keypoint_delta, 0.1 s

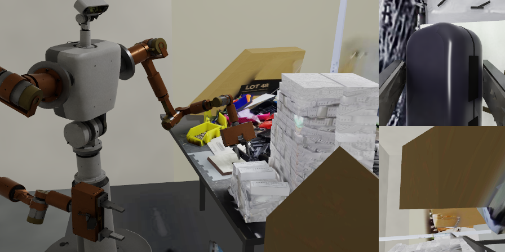R -195 645 969, 90 8 -44, -8 100 3, 84. L 263 806 1791, 27 91 -31, -93 16 -33, 43. Base. Camera 876, 0 34 94, 100 0 0

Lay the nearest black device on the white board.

R500500500501501500500501500 L489515504544492514464505486 B500500500
